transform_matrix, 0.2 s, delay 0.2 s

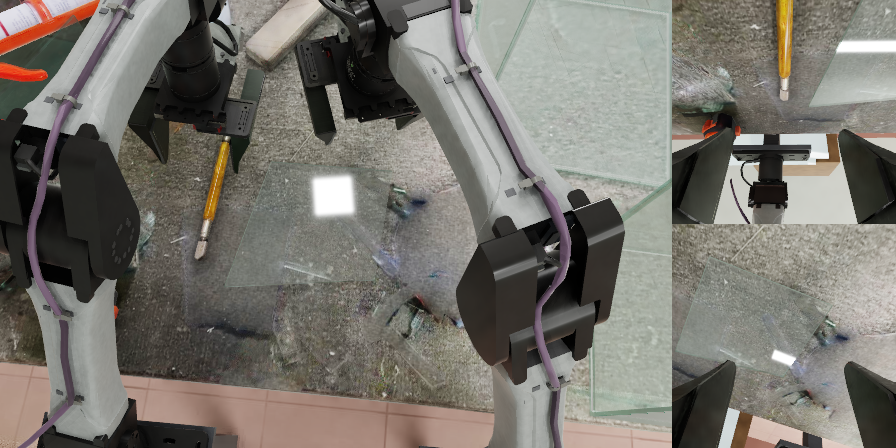R 395 -24 148, 21 18 -96, 35 -93 -10, 87. L 354 171 116, -17 1 -98, -6 -100 0, 87. Camera 47 -22 804, 32 3 -95, 9 -100 0
right matrix: 0.915 0.348 0.206 0.395 0.315 -0.932 0.178 -0.024 0.254 -0.098 -0.962 0.148; gripper: 0.087
left matrix: 0.983 -0.064 -0.172 0.354 -0.063 -0.998 0.013 0.171 -0.173 -0.001 -0.985 0.116; gripper: 0.087

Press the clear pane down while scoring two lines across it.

done
